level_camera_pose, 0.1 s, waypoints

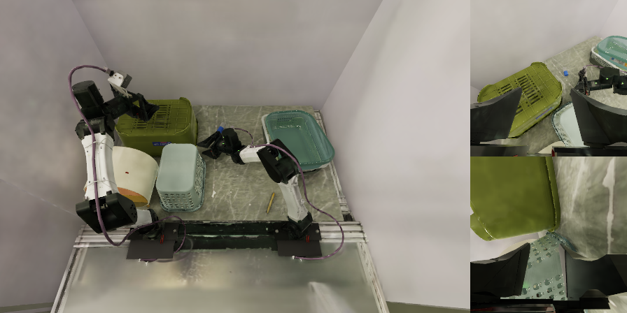R -131 885 594, -78 40 48, 35 92 -20, 51. L -308 566 582, 53 18 83, 84 0 -54, 89. Camera 949, 3 85 52, 100 -3 0
R467721398422540548535592480051 L423642395553518583584500446089

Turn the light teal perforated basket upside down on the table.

R462723395421540546535591479050 L423642396554519582584500445090
